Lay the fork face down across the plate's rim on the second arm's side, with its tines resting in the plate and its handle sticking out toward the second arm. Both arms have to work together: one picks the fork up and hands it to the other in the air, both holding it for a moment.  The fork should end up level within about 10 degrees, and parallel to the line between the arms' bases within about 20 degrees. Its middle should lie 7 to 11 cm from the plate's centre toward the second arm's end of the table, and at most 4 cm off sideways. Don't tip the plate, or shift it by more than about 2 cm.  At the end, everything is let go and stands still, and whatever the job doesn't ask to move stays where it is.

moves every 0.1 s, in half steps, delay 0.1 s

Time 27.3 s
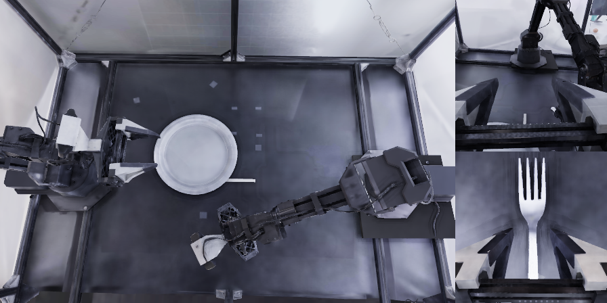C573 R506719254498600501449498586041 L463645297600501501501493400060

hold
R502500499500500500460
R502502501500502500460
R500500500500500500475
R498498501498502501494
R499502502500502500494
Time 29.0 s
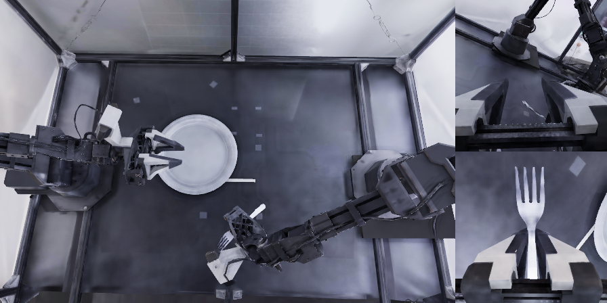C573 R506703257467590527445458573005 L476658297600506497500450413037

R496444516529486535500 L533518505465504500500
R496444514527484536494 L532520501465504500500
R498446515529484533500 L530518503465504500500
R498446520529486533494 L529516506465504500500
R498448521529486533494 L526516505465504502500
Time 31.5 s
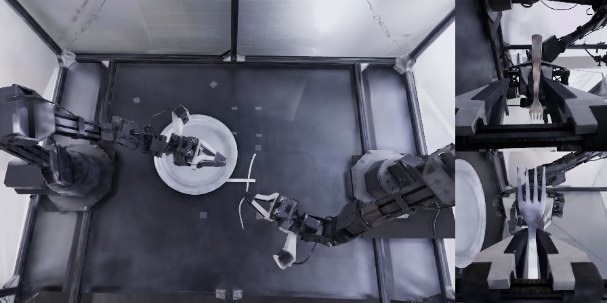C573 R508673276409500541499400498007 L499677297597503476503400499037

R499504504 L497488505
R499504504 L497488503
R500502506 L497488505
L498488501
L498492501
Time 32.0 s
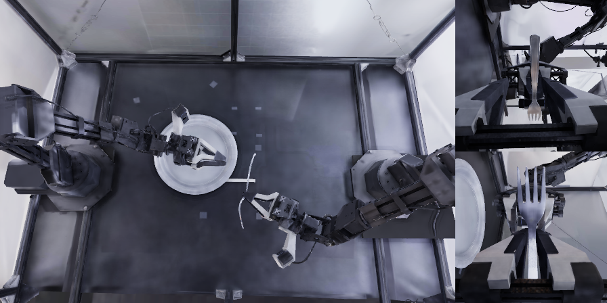C573 R508673277409499541500400497007 L499676298597503477502400499037

L498496501
hold
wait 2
L528496496500492500500
L553492494500484500500
L556490485500486500500
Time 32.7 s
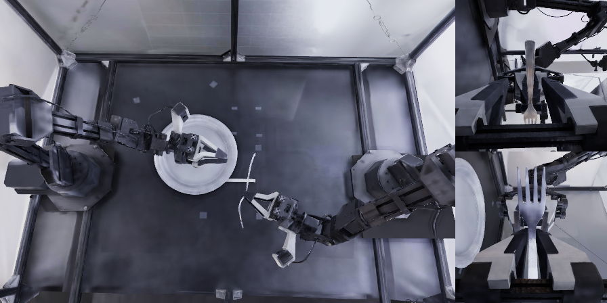C573 R508673277409499541500400497007 L502674300598501483501400499037

L552498480500488500500
L548500487500486500500
L544502487501488502500
L537504485501492502500
L531504486501494502500
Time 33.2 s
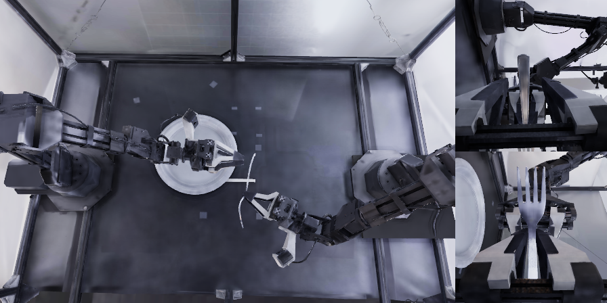C573 R508673277409499541500400497007 L511673297600502493501400499037

L526504488500494500500
L523506487
L523504485
L523504485
L521504485
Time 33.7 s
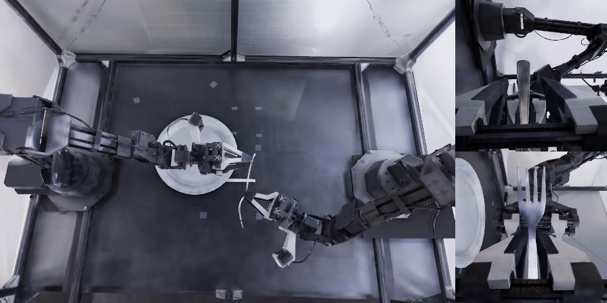C573 R508673277409499541500400497007 L516673297600501496501400500037

L517504487
L511504488
L507502489
L505506488
L505504488
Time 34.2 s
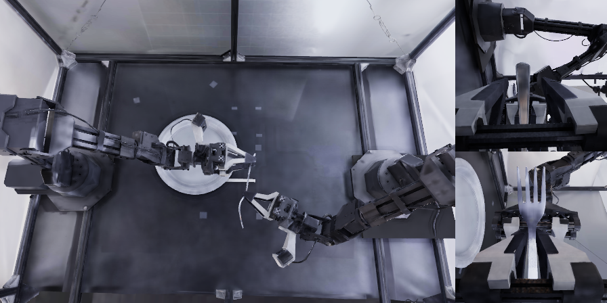C573 R508673277409499541500400497007 L517673297600502496502400500037

L503502491
L503500495
hold
hold
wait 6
L498500501500500500463
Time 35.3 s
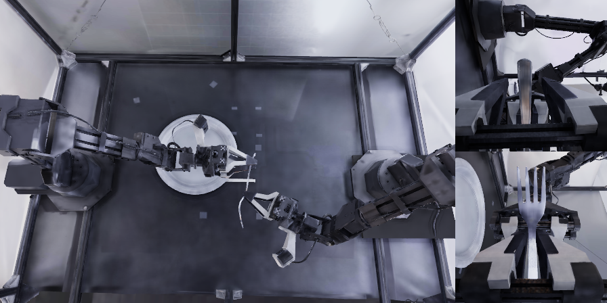C573 R508673277409499541500400497007 L518673295600502495502400499037

L500498500500500500463
L500500500500500500479
L499500498500502500488
L500498500500500500488
L500500500500500500488
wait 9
R500500500498500501524
R500500500500500500524
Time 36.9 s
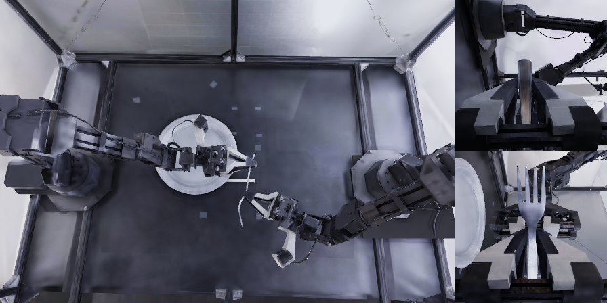C573 R508673277409499541500400498012 L518673295600502495502400499013

R500500500500500500517
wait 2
L499500504
hold
R519500494 L486504508511498509490
R537500491 L475506514520494517490
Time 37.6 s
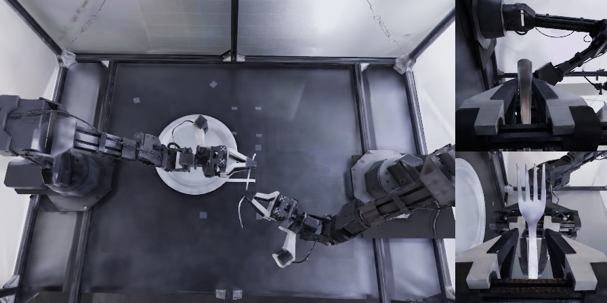C573 R509674278409499542499400498029 L517674295600503495503400498013

R549496483 L471506515530494522490
R554492479 L472506513533496526490
R558494485 L476508509535498527490
R561496488 L478510509535500527490
R539496492 L479512506536504529490
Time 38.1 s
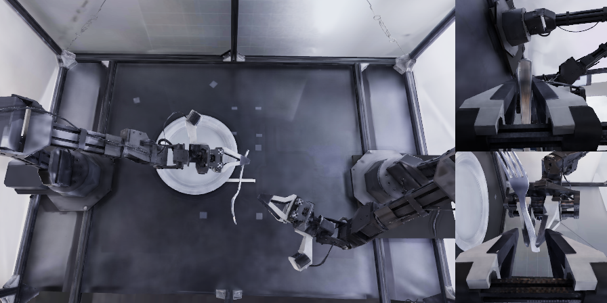C573 R520674275409499542499400497029 L512675298598522500521406472013

R519496494 L480512508534504529490
R506498498 L482510510533506527490
R504496499 L486506508533508527490
L488506510533510527490
L489508512531512528490
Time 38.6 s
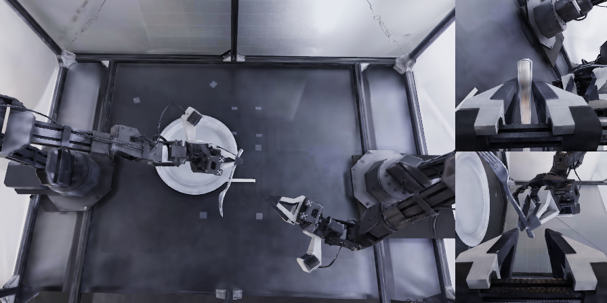C573 R523673275409499542500400497029 L508679300590543504538424447013

L488510514530514529490
L488510516530514529490
L490510522530516529490
L490510522530516529490
L490512524525518528490
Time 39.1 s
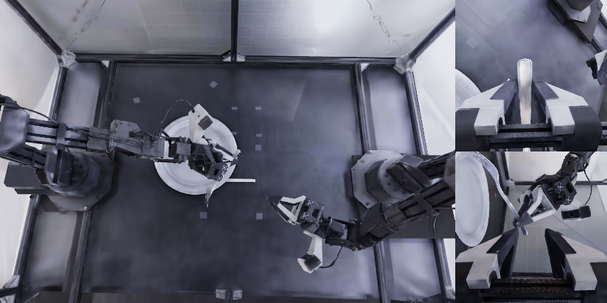C573 R523673274409499542500400498029 L504682302579562505544450426013

L490514522524518530490
L490520522520518532490
L492524523520520532490
L492526523520522532490
L494526523518524532490
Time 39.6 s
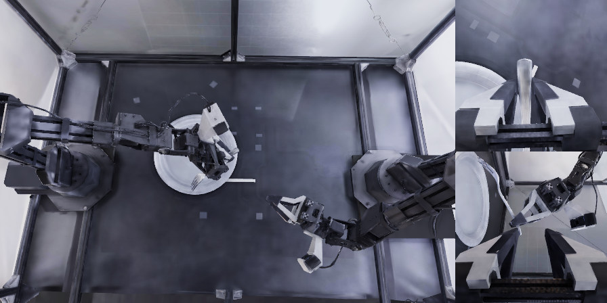C573 R523673274409499542500400498029 L502686305563577504538474411013

L494528523518526532490
L495528525516526531490
L495528525514526531490
L494528523512526532490
L495528525509526529490
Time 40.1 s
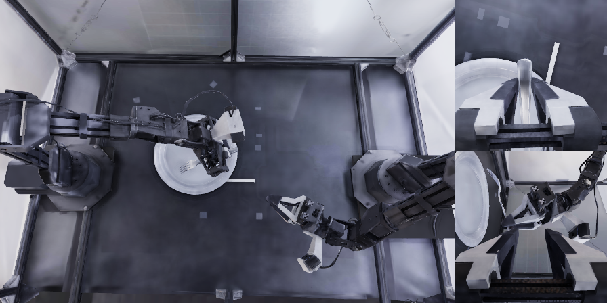C573 R523673274409499542500400498029 L501692309544590503519494402013

L496524520508522525490
L498518521504516520490
L500510515502510512490
L500508513501508510490
L500510513502510512490
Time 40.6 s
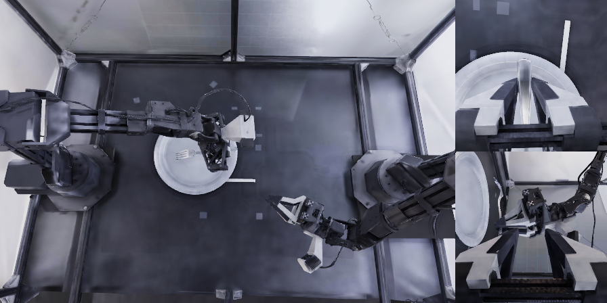C573 R523673274409499542500400498029 L500695311532595501505499400013

L500514515502514514490
L499514517502514514490
L500508515501508510490
L501504510
L500498506
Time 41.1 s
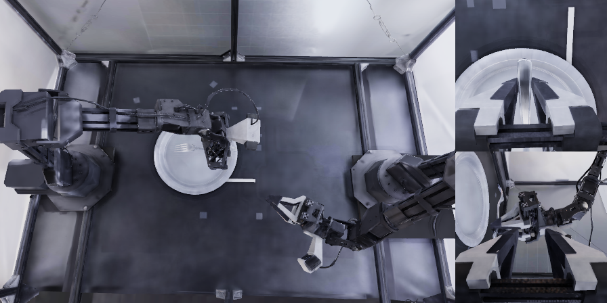C573 R523673274409499542500400498029 L500698313523597500496501400013

L500496508
L500496506
L502496506
hold
hold
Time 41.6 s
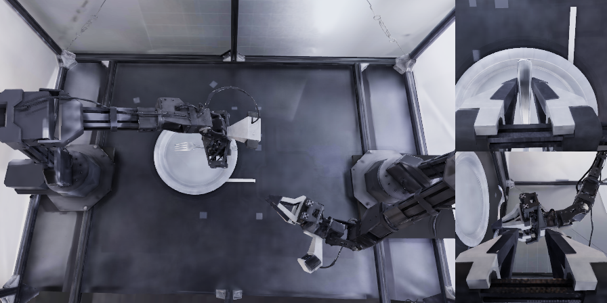C573 R523673274409499542500400498029 L500698314523597500496501400013

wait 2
L528512502
L553526503
L565534501
L542522500
L529526498
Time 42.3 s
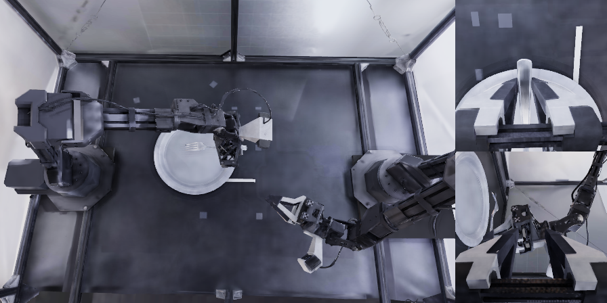C573 R523673274409499542500400498029 L508703315523597500496500400013

L522532496
L519536494
L517532493
L514524492
L512516492
